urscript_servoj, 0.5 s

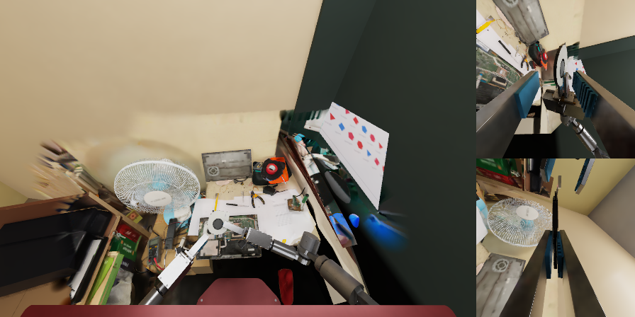R joints 113 -102 68 33 123 -57 -63, 326 45 277, 34 93 13, -33 -1 94, 5. L joints -47 -80 131 -105 -11 -21 -47, 271 128 274, 81 -58 -8, -7 -23 97, 43. Torso joints 333. Base. Camera 58 -1 906, 71 0 -70, 0 -100 0
servoj([1.9739, -1.7816, 1.1905, 0.5757, 2.1440, -0.9961, -1.0994]) # right
rq_move(237) # right
servoj([-0.8192, -1.3877, 2.2931, -1.8406, -0.1886, -0.3731, -0.8161]) # left
rq_move(108) # left
set_torso([0.333])
set_base([0.000, 0.000, 0.0000])

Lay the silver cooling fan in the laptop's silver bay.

rq_move(255) # right
servoj([-1.2588, -1.4480, 2.4978, -1.0281, -0.1560, -1.1406, -1.0666]) # left
rq_move(115) # left
set_base([0.000, 0.000, -0.0017])
